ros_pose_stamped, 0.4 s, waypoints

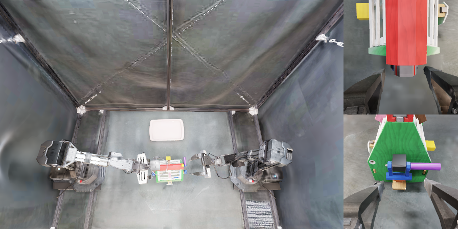R 26 -126 79, -10 90 -42, 99 12 1, 61. L 1 97 92, 5 -42 -91, -99 -11 0, 60. Camera -208 8 1243, 44 -2 -90, 0 -100 3
right_pose: {position: {x: 0.0262, y: -0.1265, z: 0.0787}, orientation: {x: -0.559, y: -0.631, z: -0.359, w: 0.400}}
right_gripper: {position: 0.0611}
left_pose: {position: {x: 0.0007, y: 0.0971, z: 0.0919}, orientation: {x: 0.728, y: -0.651, z: 0.161, w: 0.143}}
left_gripper: {position: 0.0603}

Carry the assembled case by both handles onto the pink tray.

right_pose: {position: {x: 0.0164, y: -0.1123, z: 0.0707}, orientation: {x: -0.575, y: -0.616, z: -0.369, w: 0.391}}
right_gripper: {position: 0.0615}
left_pose: {position: {x: 0.0022, y: 0.0821, z: 0.0675}, orientation: {x: 0.713, y: -0.666, z: 0.157, w: 0.150}}
left_gripper: {position: 0.0606}
